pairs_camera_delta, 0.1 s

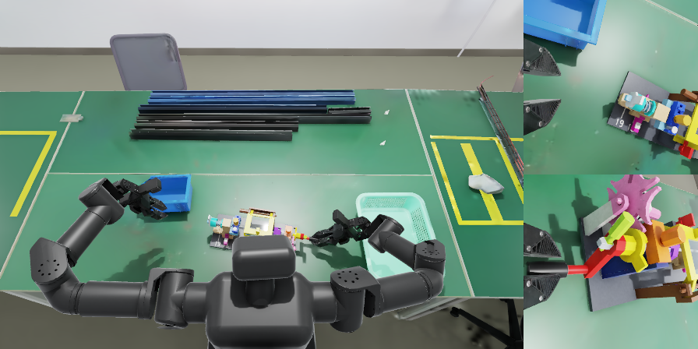R 237 288 1401, -74 35 57, 19 -71 68, 21. L -398 152 1271, 41 41 82, 25 81 -53, 29. Camera 1384, -1 -54 -84

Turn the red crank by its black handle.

R: position x=-3 y=+15 z=-7 rotation rx=+0.0 ry=-0.2 rz=+0.1 grip=-21 | L: position x=+0 y=+0 z=+0 grip=+1
